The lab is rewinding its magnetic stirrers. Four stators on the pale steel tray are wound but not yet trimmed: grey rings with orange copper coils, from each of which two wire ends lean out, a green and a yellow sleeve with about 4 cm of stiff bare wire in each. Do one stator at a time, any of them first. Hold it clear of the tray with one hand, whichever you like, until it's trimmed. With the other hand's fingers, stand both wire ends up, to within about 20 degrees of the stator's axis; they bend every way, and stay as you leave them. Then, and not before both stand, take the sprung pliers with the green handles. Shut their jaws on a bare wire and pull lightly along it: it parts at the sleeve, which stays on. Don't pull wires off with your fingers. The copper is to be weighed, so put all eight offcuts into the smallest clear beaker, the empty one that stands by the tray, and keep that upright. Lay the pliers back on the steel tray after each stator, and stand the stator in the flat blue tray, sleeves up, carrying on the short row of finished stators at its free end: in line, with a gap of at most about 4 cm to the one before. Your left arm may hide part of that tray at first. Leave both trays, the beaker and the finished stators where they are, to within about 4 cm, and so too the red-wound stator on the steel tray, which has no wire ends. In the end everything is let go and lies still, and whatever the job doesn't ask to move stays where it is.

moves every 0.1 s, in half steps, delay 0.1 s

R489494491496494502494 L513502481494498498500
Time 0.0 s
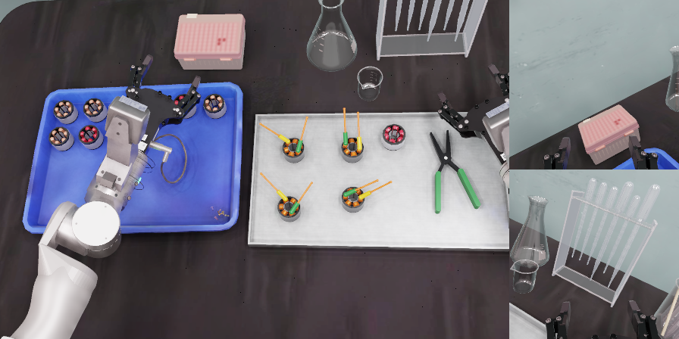C566 R555699369470513594590470533073e593672229 L447689378536505593589529464072e398671238

R478486482492488505494 L525502464488496499500
R472478474490484505486 L538502447486494497500
R469476468488480505489 L541500440484492495500
R469474468488480505493 L545502438484494495500
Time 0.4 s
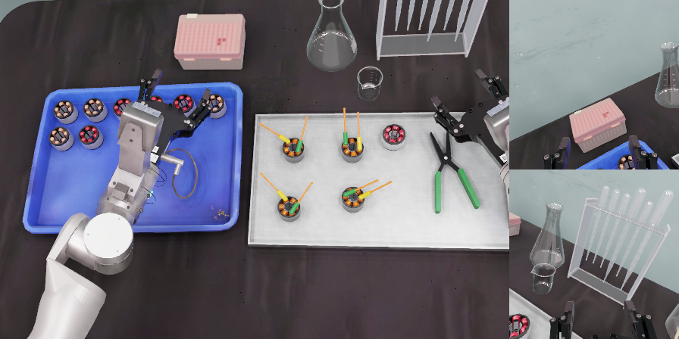C566 R549696365460518590587476543061e596670228 L452690370532513594590525465072e398671233

R471476468486482503488 L545500438484494495494
R467476467486482503489 L545502436484492495494
R465472469488480503493 L547500436483492493500
R478482480492488501500 L533500457490496495500
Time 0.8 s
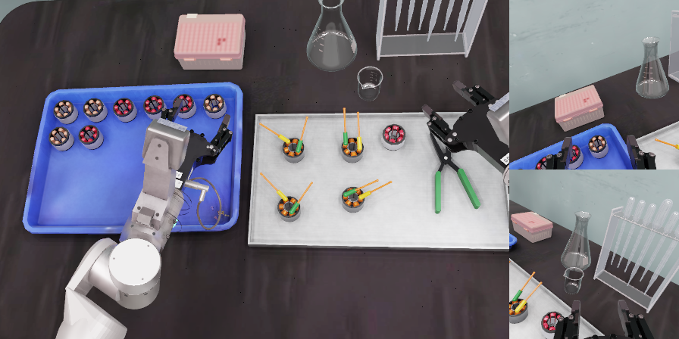C566 R542692358448525581581484557048e600666227 L459691358527524593593519468067e400673226

R480478482492488501488 L533500459490496495500
R470476472488482501488 L536504447484492497500
R466468471488480501492 L549502436481492493500
R479476484494488500500 L533500459490496495500
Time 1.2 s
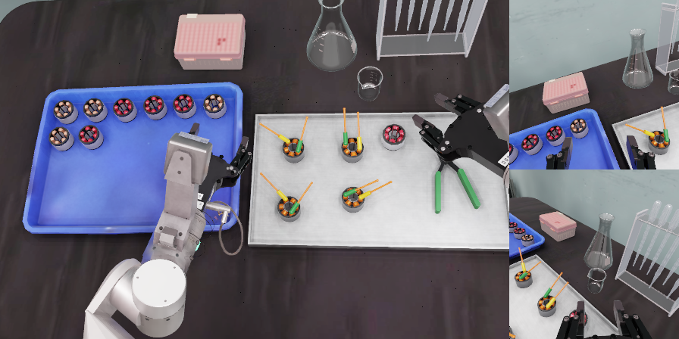C566 R536689353439532572574490567037e604663227 L466692348522533592595514472067e404676221

R481478484494490500489 L533500459490496495495
R472478472488486499489 L534504449486490495495
R465470469488482499493 L549502438483490493500
R476476482494488500500 L533502459490496495500
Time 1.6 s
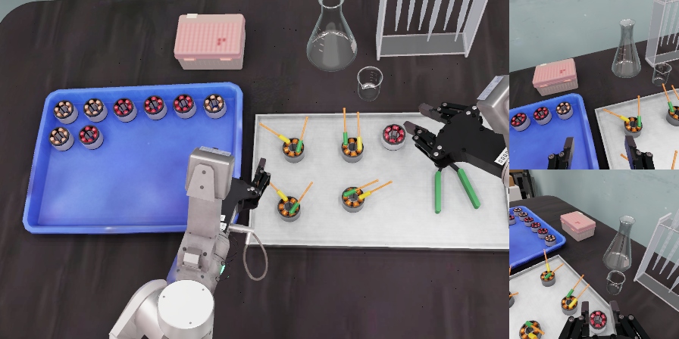C566 R531685348432537563567496574027e606661229 L472693339518541589597509476063e411678217

R485484489496492500494 L531498461490496495500
R485490487494492498494 L529502458488492497500
R487486489496492498500 L537500457489494493500
R489486493498494500500 L527502464492494495500
